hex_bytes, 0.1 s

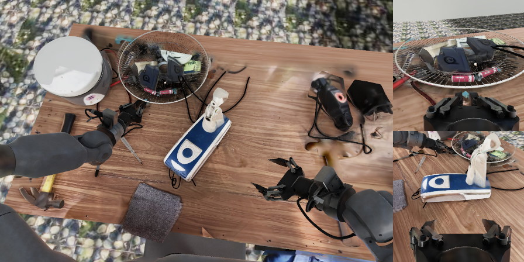R 185 755 185, -54 71 46, 65 0 76, 87. L -198 919 504, 38 47 80, 90 0 -43, 12. Camera 927, 0 93 38, 100 0 0

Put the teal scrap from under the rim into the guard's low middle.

8008008008008008000188027FA7FF80080E803FFF
